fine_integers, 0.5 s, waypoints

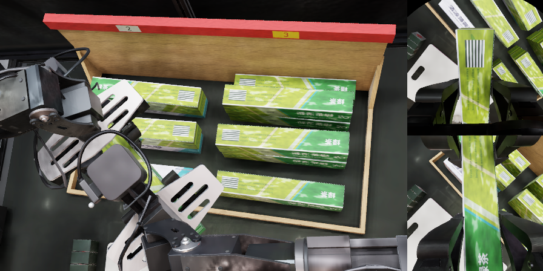R 81 -16 259, 44 44 -78, 71 -71 0, 33. L 136 38 257, 0 1 -100, 70 -72 -1, 34. Camera -17 -214 850, 29 22 -93, 6 -98 -21
8112,-1573,25867,-25401,-10512,-8925,3330,13633,3828,25709,-29032,-11808,-55,3374

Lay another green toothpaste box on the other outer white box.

8061,-1552,25883,-25380,-10504,-9036,5300,13633,3828,25709,-29076,-11863,-81,2426
